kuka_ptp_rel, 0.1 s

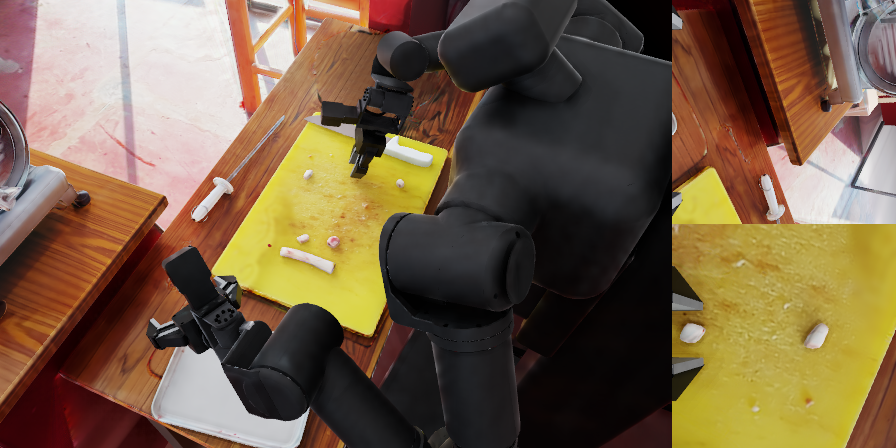R joints -29 -52 47 -110 -78 70 -26, 365 -214 45, 23 16 -96, 58 -82 0, 36. L joints 25 20 30 -152 15 69 -29, 364 327 234, 79 -21 -57, -28 -96 -3, 107. Camera -48 545 993, 31 -50 -81, -85 -53 1

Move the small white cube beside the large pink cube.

R: PTP_REL {A1 0.00, A2 0.11, A3 0.23, A4 0.22, A5 0.42, A6 -0.23, A7 0.34}
